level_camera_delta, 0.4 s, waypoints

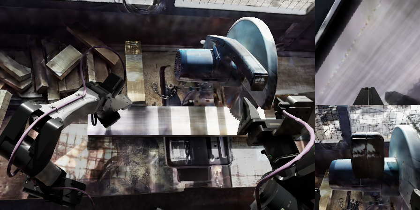R 301 485 222, -8 22 97, 100 4 7, 74. L -62 909 323, 11 99 8, 61 -1 -79, 0. Camera 968, 12 91 39, 99 -13 0

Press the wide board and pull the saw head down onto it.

R502491500503502497501 L500500500500500500500
